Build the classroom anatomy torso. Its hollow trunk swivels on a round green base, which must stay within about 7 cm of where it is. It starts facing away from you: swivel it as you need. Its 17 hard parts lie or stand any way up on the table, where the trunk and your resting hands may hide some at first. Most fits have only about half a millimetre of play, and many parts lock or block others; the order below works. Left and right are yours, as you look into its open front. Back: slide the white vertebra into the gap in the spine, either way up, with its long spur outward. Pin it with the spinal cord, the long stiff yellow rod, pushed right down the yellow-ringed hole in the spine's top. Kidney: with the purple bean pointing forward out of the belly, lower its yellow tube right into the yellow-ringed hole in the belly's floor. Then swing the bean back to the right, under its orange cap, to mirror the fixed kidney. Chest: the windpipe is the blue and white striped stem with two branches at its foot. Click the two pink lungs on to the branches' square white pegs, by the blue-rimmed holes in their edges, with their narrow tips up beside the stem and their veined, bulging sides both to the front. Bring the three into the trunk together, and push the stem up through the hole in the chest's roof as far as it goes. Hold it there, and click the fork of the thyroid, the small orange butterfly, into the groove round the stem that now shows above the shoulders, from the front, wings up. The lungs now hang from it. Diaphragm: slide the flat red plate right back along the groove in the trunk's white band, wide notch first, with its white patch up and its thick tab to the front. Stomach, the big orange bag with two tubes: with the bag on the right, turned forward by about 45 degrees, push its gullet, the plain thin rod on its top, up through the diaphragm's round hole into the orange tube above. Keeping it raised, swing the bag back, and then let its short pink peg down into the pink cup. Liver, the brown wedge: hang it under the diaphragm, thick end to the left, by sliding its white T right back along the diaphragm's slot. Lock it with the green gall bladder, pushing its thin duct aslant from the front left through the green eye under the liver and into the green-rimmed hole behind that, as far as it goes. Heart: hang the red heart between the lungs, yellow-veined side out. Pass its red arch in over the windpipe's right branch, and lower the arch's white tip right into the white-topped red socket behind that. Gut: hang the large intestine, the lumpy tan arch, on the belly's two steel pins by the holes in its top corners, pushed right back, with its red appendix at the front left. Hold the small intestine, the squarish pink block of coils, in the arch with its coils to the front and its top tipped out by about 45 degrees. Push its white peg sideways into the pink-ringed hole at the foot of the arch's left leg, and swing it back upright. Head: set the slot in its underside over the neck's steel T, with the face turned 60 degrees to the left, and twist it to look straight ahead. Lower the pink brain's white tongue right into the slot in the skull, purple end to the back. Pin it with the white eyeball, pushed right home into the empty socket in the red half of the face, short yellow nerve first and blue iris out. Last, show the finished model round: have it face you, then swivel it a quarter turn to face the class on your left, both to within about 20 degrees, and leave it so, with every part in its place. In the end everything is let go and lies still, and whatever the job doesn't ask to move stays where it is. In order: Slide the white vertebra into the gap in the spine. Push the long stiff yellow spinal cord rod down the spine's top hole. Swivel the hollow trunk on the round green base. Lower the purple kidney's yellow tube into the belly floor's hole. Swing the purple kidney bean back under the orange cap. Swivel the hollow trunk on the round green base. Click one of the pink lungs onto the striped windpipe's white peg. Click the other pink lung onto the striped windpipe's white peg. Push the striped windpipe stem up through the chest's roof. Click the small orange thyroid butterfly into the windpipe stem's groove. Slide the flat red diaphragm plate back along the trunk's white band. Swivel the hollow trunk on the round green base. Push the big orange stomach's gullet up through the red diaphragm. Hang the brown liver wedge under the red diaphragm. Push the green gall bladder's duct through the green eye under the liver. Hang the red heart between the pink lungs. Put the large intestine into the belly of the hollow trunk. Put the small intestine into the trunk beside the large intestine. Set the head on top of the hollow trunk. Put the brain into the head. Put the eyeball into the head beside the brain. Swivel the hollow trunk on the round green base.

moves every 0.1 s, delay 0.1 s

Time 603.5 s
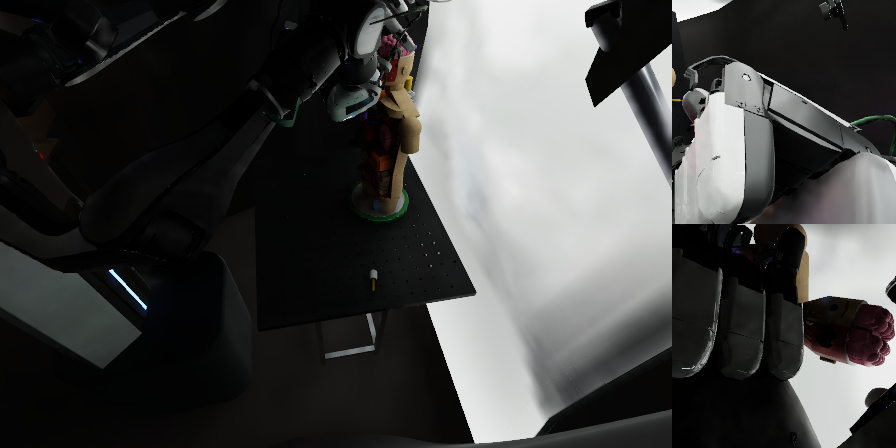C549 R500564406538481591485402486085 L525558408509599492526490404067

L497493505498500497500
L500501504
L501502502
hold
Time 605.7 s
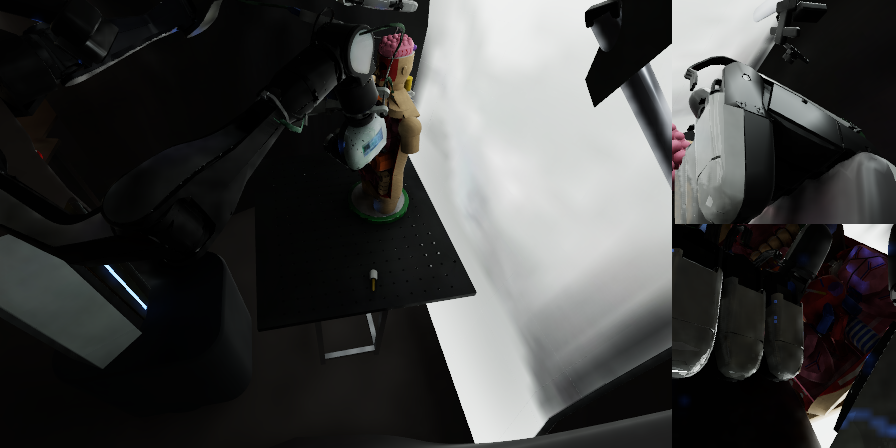C549 R498597400512519597458412522035 L524550419566575501526479406076

R500533488485491493500 L487498507503493484500
R502532486485491494500 L485498507504493484500
R501531485485491494500 L484498506504493484500
R502529485485491494500 L484499506504492485500
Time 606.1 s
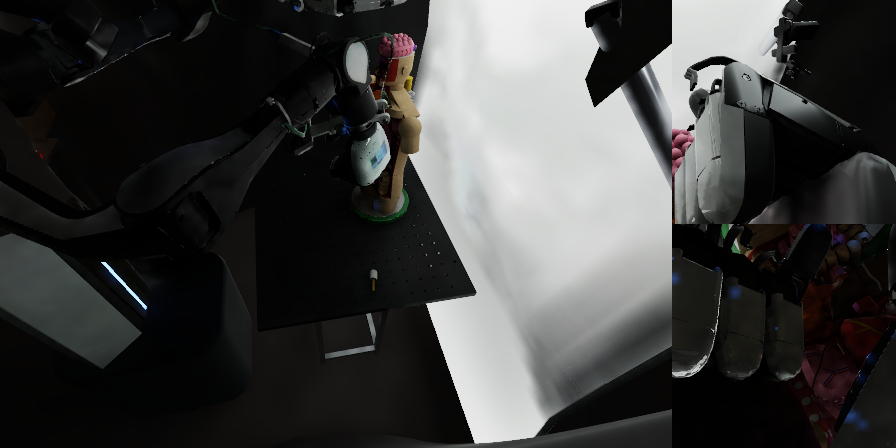C549 R499610394502539592447422534035 L520548421581557512530478407076

R503529483484491494500 L484501506504491486500
R503527483484491494500 L484500506506490486500
R503526483485490494500 L484501506506490487500
R504524482485490495500 L485502506507490487500
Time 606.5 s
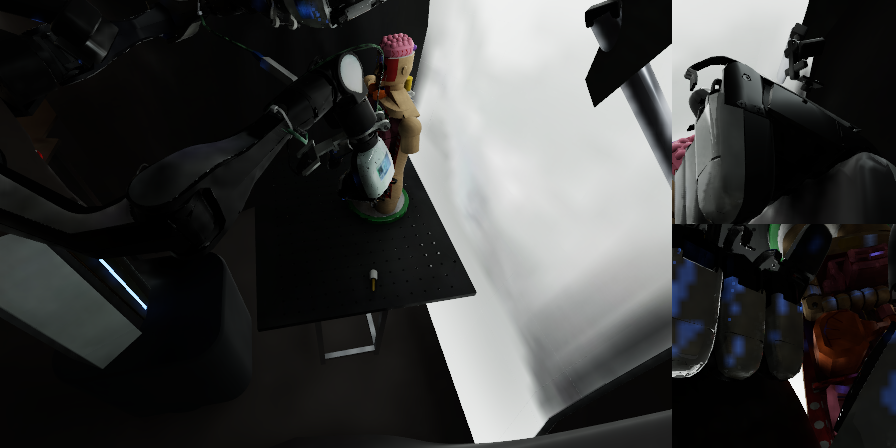C549 R501620386496558582436436542035 L514548424588538527537478410076

R504523482484490495500 L485505507507489488500
R505521483484490495500 L487507507508489489500
R505520483485490495500 L488508507508488490500
R506519483485491495500 L490510506508488491500
